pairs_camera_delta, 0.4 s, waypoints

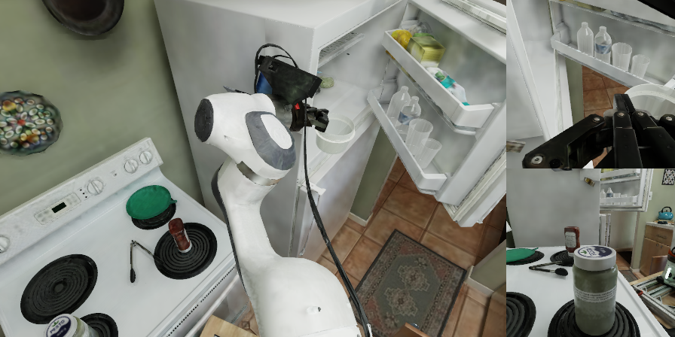R 170 -134 666, 73 -17 66, 63 53 -56, 2. Camera 965, -2 -72 -70

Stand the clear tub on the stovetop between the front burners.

position x=-127 y=+9 z=+73 rotation rx=+2.5 ry=-6.6 rz=-11.8 grip=-2
